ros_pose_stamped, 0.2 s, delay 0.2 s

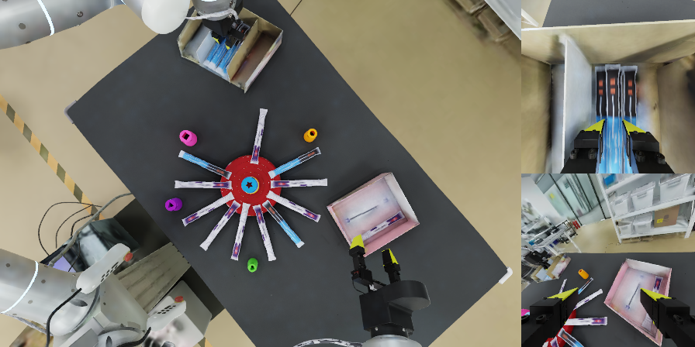R 704 -264 201, 56 53 -64, 37 -85 -37, 85. L 793 384 22, 0 0 -100, 33 -95 0, 24. Camera 601 -7 845, 3 4 -100, 77 -64 0
right_pose: {position: {x: 0.7040, y: -0.2635, z: 0.2008}, orientation: {x: -0.899, y: -0.113, z: -0.342, w: 0.250}}
right_gripper: {position: 0.0850}
left_pose: {position: {x: 0.7928, y: 0.3842, z: 0.0217}, orientation: {x: 0.986, y: 0.165, z: -0.002, w: 0.002}}
left_gripper: {position: 0.0236}

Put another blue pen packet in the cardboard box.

left_pose: {position: {x: 0.7931, y: 0.3820, z: 0.0633}, orientation: {x: 0.986, y: 0.167, z: -0.002, w: 0.000}}
left_gripper: {position: 0.0228}
